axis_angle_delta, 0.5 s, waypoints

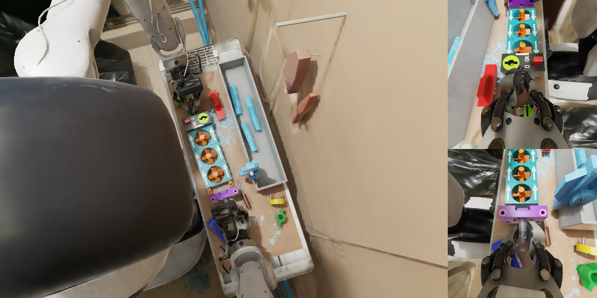R 232 -42 46, -6 82 -58, 100 7 1, 15. L 199 263 45, 8 -86 -50, -100 -9 0, 0. Camera 216 -62 1056, 5 18 -98, 97 -25 0

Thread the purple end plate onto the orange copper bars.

right position: -0.1 0.0 -1.4; rotation: 0.81 -0.45 0.36 0.2; gripper: 0.0
left rotation: 0.81 0.58 -0.02 0.1
